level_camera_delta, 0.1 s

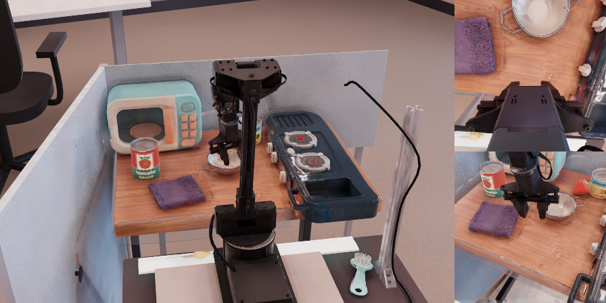R 11 591 1010, 6 98 16, 93 -12 34, 27. Camera 696, 0 50 87, 100 0 0

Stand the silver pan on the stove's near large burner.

R497511515506463490499
